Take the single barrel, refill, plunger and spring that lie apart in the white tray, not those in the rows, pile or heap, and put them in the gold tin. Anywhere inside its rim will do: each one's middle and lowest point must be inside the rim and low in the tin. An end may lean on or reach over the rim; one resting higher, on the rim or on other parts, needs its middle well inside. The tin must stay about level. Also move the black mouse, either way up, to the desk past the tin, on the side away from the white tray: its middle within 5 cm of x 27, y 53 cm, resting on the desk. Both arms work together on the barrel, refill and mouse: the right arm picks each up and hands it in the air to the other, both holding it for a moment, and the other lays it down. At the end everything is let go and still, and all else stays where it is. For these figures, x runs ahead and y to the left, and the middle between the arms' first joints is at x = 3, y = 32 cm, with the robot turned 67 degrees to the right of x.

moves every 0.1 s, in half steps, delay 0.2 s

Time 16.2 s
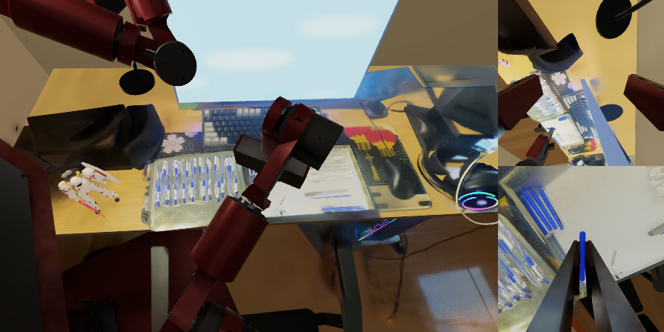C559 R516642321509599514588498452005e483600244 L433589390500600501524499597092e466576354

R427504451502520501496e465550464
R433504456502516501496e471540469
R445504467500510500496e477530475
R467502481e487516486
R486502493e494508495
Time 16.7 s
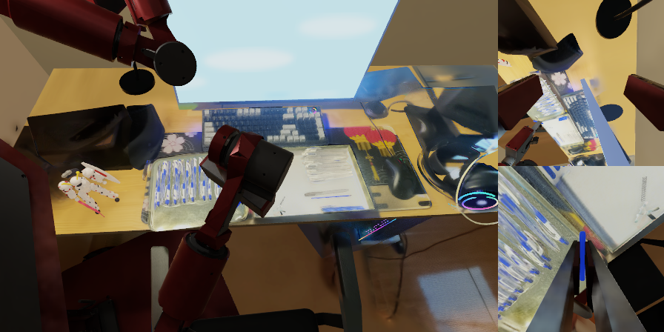C559 R500643309511598513577500437005e476612237 L433589390500600501524499597092e466576354

R496500498
hold
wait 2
R498510499
R498518499
R498522499
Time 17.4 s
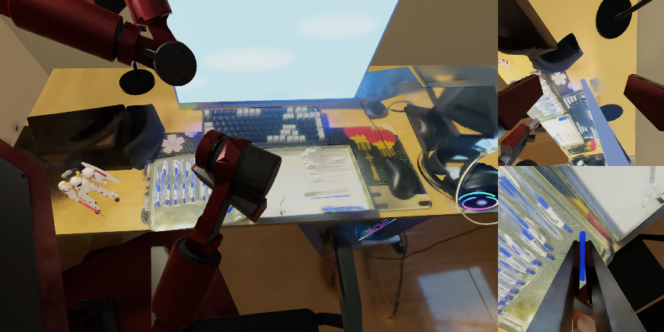C559 R498643308511598513577499437005e474614235 L433589390500600501524499597092e466576354

R500522500
R500522500
R500520500
R498512499
R500504500502500501514
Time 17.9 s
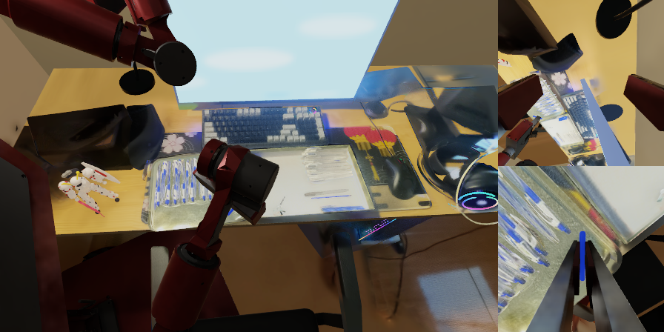C559 R498649308512598513577500437005e473616233 L433589390500600501524499597092e466576354

R500500500502500501514
R500500500500500500505
hold
hold
hold
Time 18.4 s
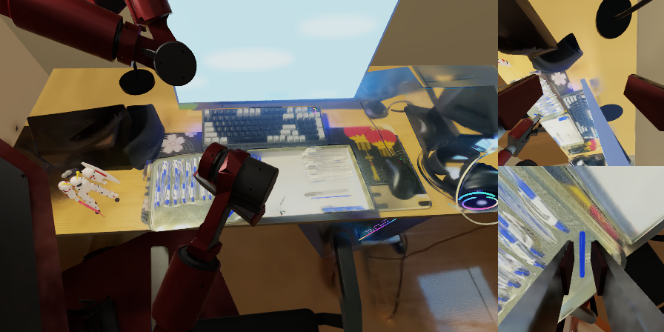C559 R498650308511598514577500437018e473616233 L433589390500600501524499597092e466576354

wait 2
R500492500
R500482500
R500478500
R500476500
R500478500500500500511
R500478500500500500511
R500478500500500500510
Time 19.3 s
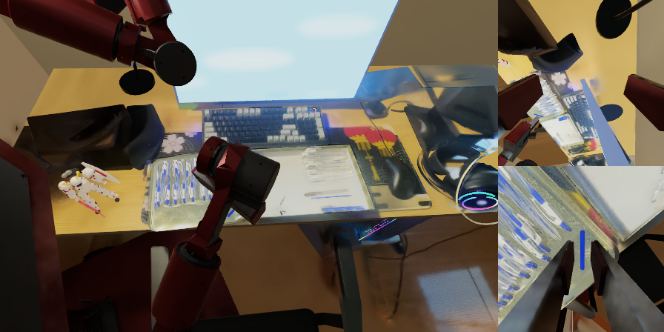C559 R498645308511598514577500437026e474615234 L433589390500600501524499597092e466576354

R500478500500500500507
R500488500
hold
hold
hold
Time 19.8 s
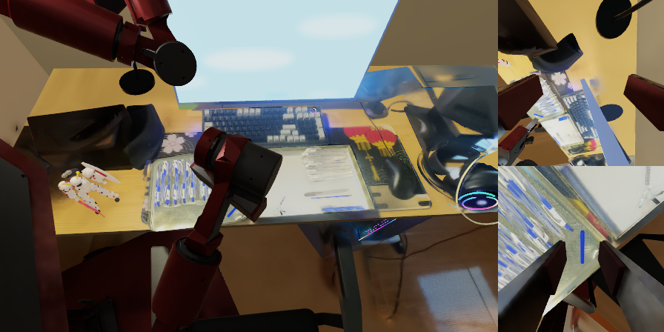C559 R498641308511598514577500437036e475612236 L433589390500600501524499597092e466576354

R514500503e504494505
R549498510496500500500e516480517
R585498515493500501500e530462529
R604498516491498504500e538448535
R604498513490492506500e541440539
R589498515491486509500e540436536
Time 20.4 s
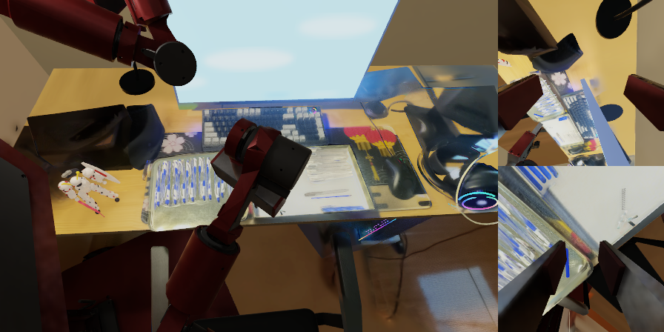C559 R514641310509599509578498438036e480606241 L433589390500600501524499597092e466576354

R565498514491484509500e535438532
R541498512495484506500e524452524
R520498508498488504500e513470514
R507498504e506488505
R501500503
